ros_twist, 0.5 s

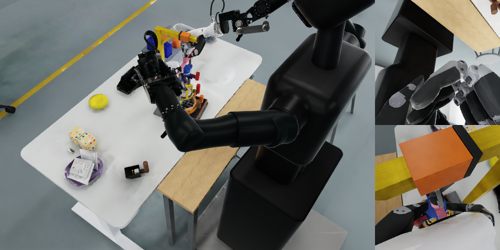R 498 2 332, 9 68 -73, 99 -14 0, 25, tips -15 121 192, -16 173 200, -26 128 150, -48 134 143, -69 139 137. L 374 160 361, -59 -47 -66, 71 -70 -13, 38, tips 58 126 193, 60 187 202, 60 135 146, 80 139 136, 101 145 128. Camera -145 775 1143, 40 -48 -78, -77 -64 0

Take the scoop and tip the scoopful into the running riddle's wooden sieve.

right_twist: {linear: {x: -0.003, y: -0.027, z: 0.029}, angular: {x: 0.00, y: 0.00, z: 0.00}}
right_gripper: {position: 0.031}
right_thumb: {thumb_x: 0.000, thumb_y: 0.000, thumb_z: 0.000}
right_index: {index_x: 0.000, index_y: 0.000, index_z: 0.000}
right_middle: {middle_x: 0.000, middle_y: 0.000, middle_z: 0.000}
right_ring: {ring_x: 0.000, ring_y: 0.000, ring_z: 0.000}
right_little: {little_x: 0.000, little_y: 0.000, little_z: 0.000}
left_twist: {linear: {x: 0.000, y: 0.000, z: 0.000}, angular: {x: 0.00, y: 0.00, z: 0.00}}
left_gripper: {position: 0.041}
left_thumb: {thumb_x: 0.000, thumb_y: 0.000, thumb_z: 0.000}
left_index: {index_x: 0.000, index_y: 0.000, index_z: 0.000}
left_middle: {middle_x: 0.000, middle_y: 0.000, middle_z: 0.000}
left_ring: {ring_x: 0.000, ring_y: 0.000, ring_z: 0.000}
left_little: {little_x: 0.000, little_y: 0.000, little_z: 0.000}
